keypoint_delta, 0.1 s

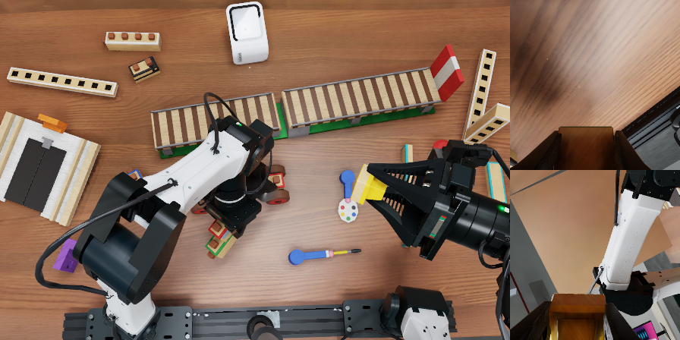R 135 455 135, -90 15 42, -7 88 -47, 30. L -38 832 153, 0 90 -43, 71 -31 -64, 31. Camera 910, 1 95 31, 100 -1 0

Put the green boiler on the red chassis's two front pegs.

R501502503497527484502473512 L478486505529499516569484469
